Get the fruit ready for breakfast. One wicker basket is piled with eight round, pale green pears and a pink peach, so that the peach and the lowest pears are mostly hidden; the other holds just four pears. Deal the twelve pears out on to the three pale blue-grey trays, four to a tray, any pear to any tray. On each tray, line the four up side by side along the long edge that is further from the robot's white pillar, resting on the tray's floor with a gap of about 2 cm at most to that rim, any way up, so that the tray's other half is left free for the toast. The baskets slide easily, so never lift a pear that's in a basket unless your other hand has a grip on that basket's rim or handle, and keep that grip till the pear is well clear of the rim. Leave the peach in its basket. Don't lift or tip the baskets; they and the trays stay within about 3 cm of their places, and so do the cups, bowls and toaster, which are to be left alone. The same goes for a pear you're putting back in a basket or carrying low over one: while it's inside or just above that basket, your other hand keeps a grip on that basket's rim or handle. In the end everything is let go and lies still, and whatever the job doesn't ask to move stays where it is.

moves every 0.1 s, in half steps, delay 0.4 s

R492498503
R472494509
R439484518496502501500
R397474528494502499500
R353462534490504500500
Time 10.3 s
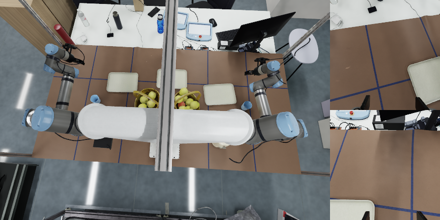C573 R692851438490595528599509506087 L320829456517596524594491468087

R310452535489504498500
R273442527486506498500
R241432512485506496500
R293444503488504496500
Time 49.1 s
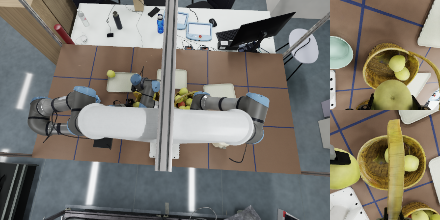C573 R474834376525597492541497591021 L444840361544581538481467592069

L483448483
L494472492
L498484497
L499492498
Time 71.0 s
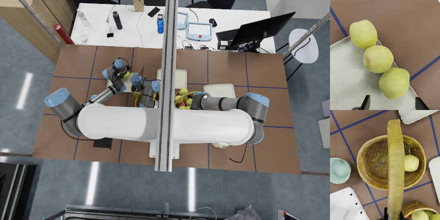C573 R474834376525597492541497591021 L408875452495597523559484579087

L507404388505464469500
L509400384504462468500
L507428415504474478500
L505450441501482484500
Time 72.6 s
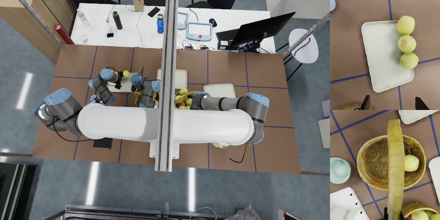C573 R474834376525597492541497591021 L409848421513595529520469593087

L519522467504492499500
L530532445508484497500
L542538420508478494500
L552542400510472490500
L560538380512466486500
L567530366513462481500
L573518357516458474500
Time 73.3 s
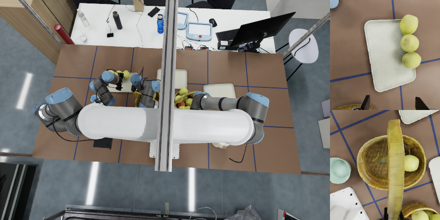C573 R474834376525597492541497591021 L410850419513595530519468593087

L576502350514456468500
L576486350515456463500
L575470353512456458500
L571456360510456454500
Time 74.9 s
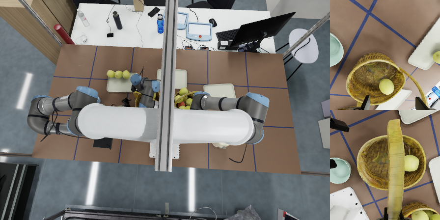C573 R474834376525597492541497591021 L437846367529580552452466581087

hold
hold
L506512505499498498500
L522542521499494496500
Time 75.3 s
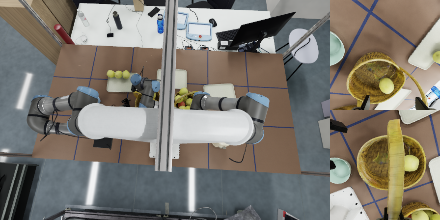C573 R474834376525597492541497591021 L437845367530580552451466580087

L548586545499488488500
L580626576502480482500
L614652608503476476500
L641660636503472473500
L616622614502478479500
L622606622503480481500
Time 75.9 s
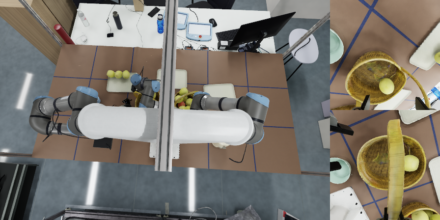C573 R474834376525597492541497591021 L439849369530579553448467579087

L615584620503482481500
L598564602504486485500
L573544576502490489500
L546524548503494493500
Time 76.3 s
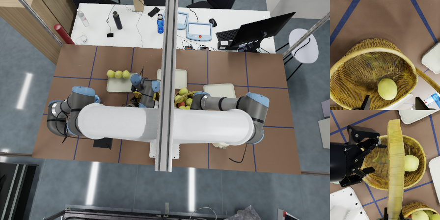C573 R474834376525597492541497591021 L453867382532576557437472573087

L524512527
L513506515
L506504508
L502502506
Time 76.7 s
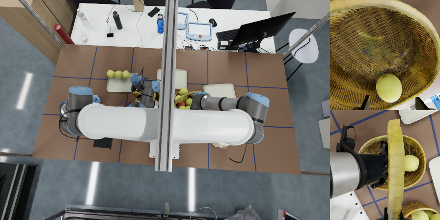C573 R474834376525597492541497591021 L465875393534573560431475568087

L501500504
hold
hold
hold
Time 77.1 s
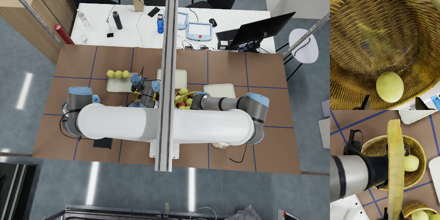C573 R474834376525597492541497591021 L467877396534572561430476568087

hold
hold
L503510505
L509518513
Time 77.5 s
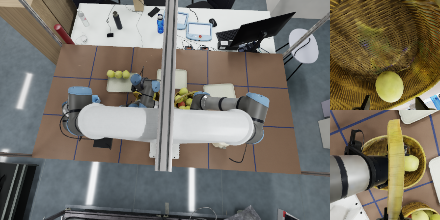C573 R474834376525597492541497591021 L467877396534572561430476567087

L512526521499498498500
L517532525
L518534526
L518534526
L518534526499498498500
L518534529
L518536529499498498500
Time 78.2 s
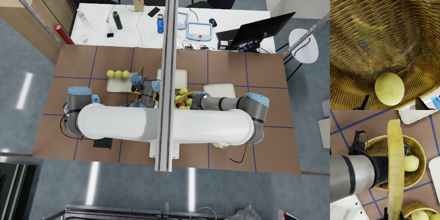C573 R474834376525597492541497591021 L468879398534572561430476567087

L518536529
L518536529498498497500
L518536529
L515528521
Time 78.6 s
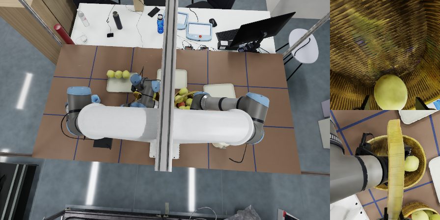C573 R474834376525597492541497591021 L470883402533572561429476567087

L510520515499498498460
L507512510500498500460
L503506505500498500460
L502502503
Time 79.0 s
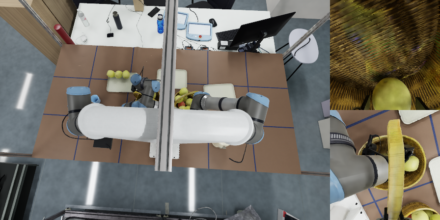C573 R474834376525597492541497591021 L472888405534572561429477566087

L501500502500500500460
L500500500500500500460
L485468471500500500460
L467436442500500500460
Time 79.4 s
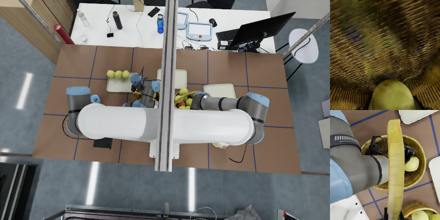C573 R474834376525597492541497591021 L473890406533572561428478566073

L469436441
L476450451
L486468469
L493482483
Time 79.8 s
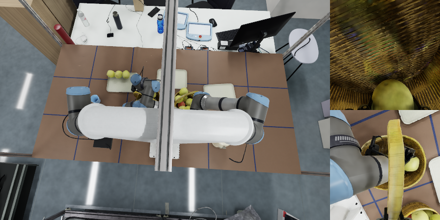C573 R474834376525597492541497591021 L473889406533572561428478566070

L498492490
L500496493
L501498494
hold
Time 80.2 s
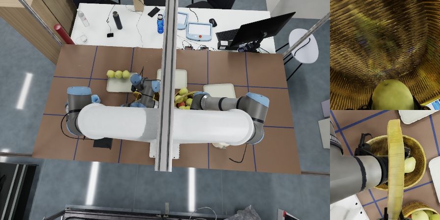C573 R474834376525597492541497591021 L470883401533572561428478565070

hold
hold
hold
hold
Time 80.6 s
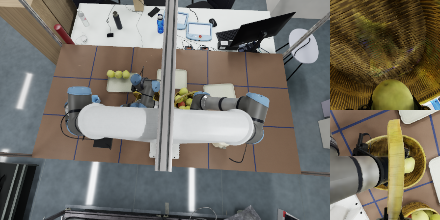C573 R474834376525597492541497591021 L469881400533572561428478566070

L491498494
L467488477499496498490
L431470450497492495490
L393444423493486493490
L361414402492482491490
L340380389490480490490
L333350390491478487490
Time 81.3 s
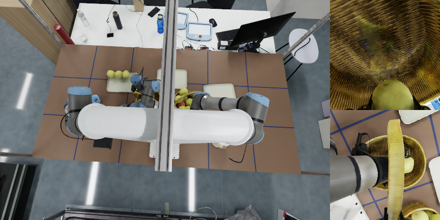C573 R474834376525597492541497591021 L468881398533572561428478565070

L340326397491478487490
L358312411491478487490
L385312429491480487490
L412332447492482489490
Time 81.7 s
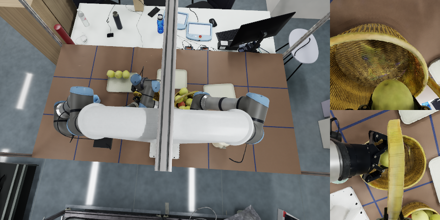C573 R474834376525597492541497591021 L453872387532573561423483561070

L442368465496486491490
L464412479498492494490
L480446489
L489472495
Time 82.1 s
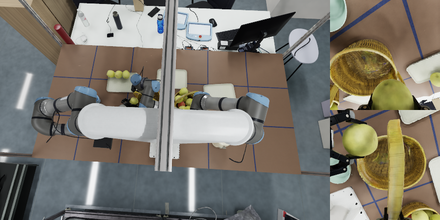C573 R474834376525597492541497591021 L437854377530573561417489555070

L496486498
L499492498
L500496500
hold
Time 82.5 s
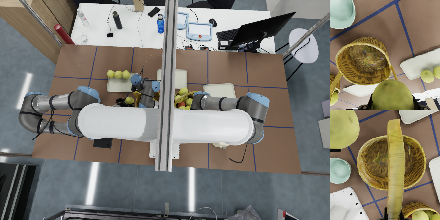C573 R474834376525597492541497591021 L430839373530573561414493551070

hold
hold
L499500506
L497500519500500503490
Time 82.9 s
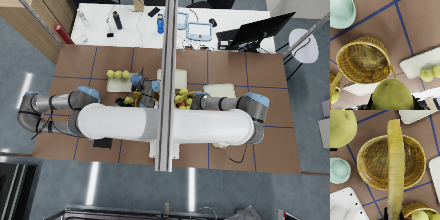C573 R474834376525597492541497591021 L429837372530573561414493551070

L493498539499502506490
L490496566500504510490
L484490592501506512490
L481478616502510513490
L477464638504512512490
L473446653504516512490
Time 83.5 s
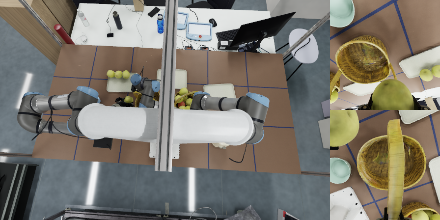C573 R474834376525597492541497591021 L429837374530574561414493551070

L469426663505518511490
L466408665507520510490
L464394659508520509490
L462386646510522508490
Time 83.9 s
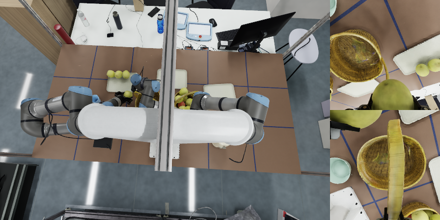C573 R474834376525597492541497591021 L427835387528575560417488554070

L463386628512520506490
L465398604511518505490
L472420575508514504490
L481446550506508501490
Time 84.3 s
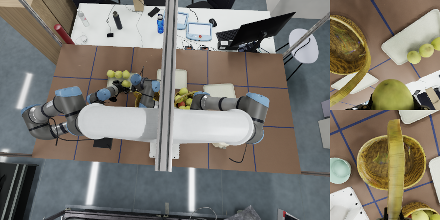C573 R474834376525597492541497591021 L423825406530574560422483560070

L489468530
L493484517
L497494509
L499498506
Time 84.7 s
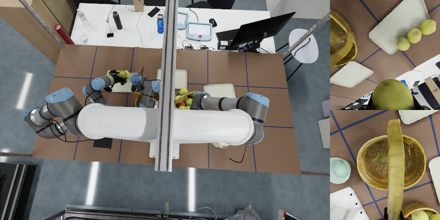C573 R474834376525597492541497591021 L419813419533573561427479565070

hold
hold
hold
hold
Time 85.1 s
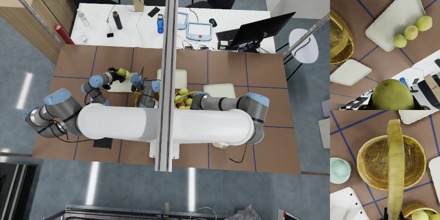C573 R474834376525597492541497591021 L418810422534572561428478565070

hold
L499512506500500503490
L501542526497500507490
L503590554495500511490
L507644588491500516490
L510694615488500521490
L516732635486500525490
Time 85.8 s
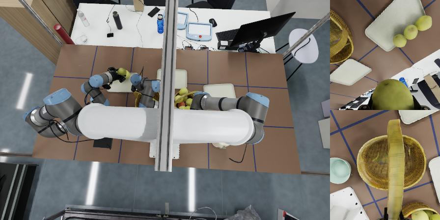C573 R474834376525597492541497591021 L418810423533572561428478565070

L515688609488500521490
L518704614486500522490
L522714612487500524490
L527730615484500526490
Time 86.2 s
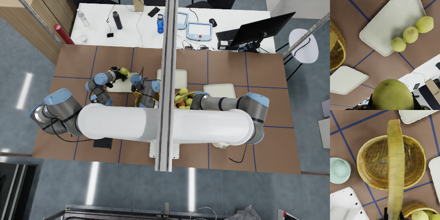C573 R474834376525597492541497591021 L419825432529576559429476566070

L523682589488500521490
L523676582488500521490
L522660570489500520490
L522644560489500520490
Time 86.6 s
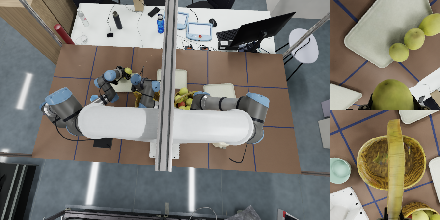C573 R474834376525597492541497591021 L420850446521581554431473567070

L518616546491500516490
L513578530494500509490
L509546516496500505490
L505524507
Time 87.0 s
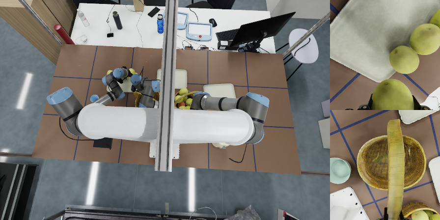C573 R474834376525597492541497591021 L423870456514585550433471569070

L504512502
L503506500
L503504498
L503502498
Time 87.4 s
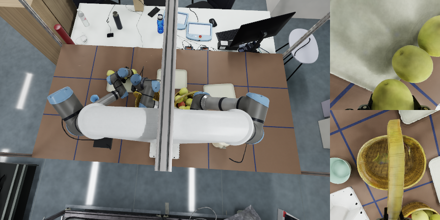C573 R474834376525597492541497591021 L425884462509587548435469569070

hold
hold
hold
hold
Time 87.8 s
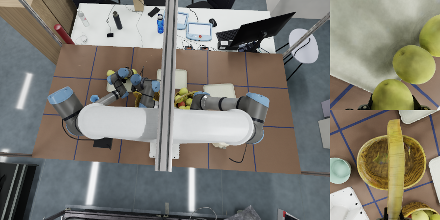C573 R474834376525597492541497591021 L425885462509588547435469569070

R503502500502500499539 L500510500
R503502500502500499539 L502522499
R503502500502500499539 L502534499
R503502500502500499539 L502540499
R502502499500500500535 L502532499500500500518
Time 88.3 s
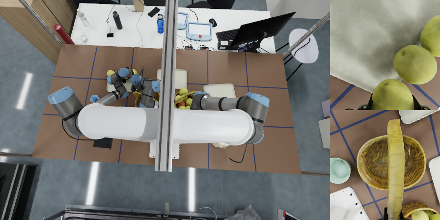C573 R474834376525597492541497591021 L425885462509588547435469570070

R500500500500500500517 L500522500500500500518
L500512500500500500518
L500506500500500500518
R492468503 L492464479500500500517
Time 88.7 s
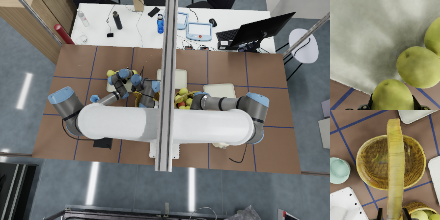C573 R474835376525597493541496591042 L425888462509588547435469570070

R483438504 L486422459
R477412519501498504500 L486374459502516503500
R472396534500494510500 L487340468503532508500
R477412538500494510500 L489352481504534509500
